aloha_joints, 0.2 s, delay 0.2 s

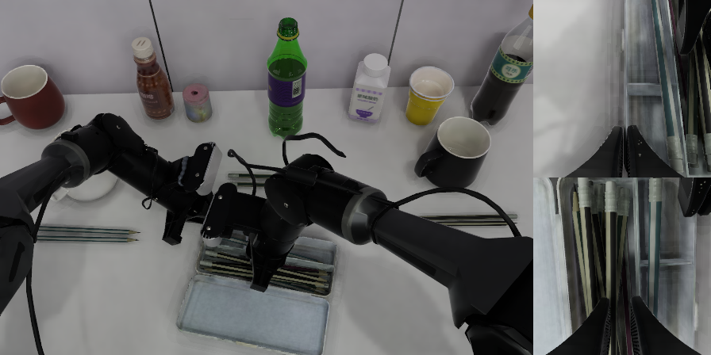R joints 42 117 -87 6 53 -37, 307 19 43, 7 23 -97, 97 -24 1, 12. L joints -11 123 -86 -46 65 112, 372 81 28, -15 -65 -75, -98 21 2, 2. Camera 5 1 713, 55 1 -84, 0 -100 -1
[-0.193, 2.140, -1.497, -0.796, 1.143, 1.949, 0.02, 0.738, 2.042, -1.514, 0.106, 0.919, -0.641, 0.12]

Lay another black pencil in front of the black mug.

[-0.193, 2.140, -1.497, -0.796, 1.143, 1.949, 0.00, 0.739, 2.040, -1.525, 0.106, 0.947, -0.637, 0.11]
